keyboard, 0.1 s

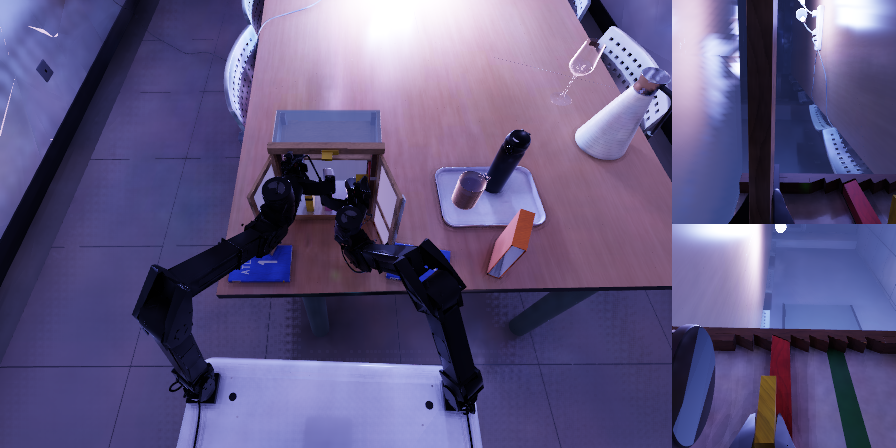R 61 805 608, 28 0 96, 1 -100 0, 7. L -98 680 599, 19 0 98, -1 100 0, 7. Camera 962, -2 86 51, 100 2 0

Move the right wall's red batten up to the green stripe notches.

R> a3 x7 L> x7
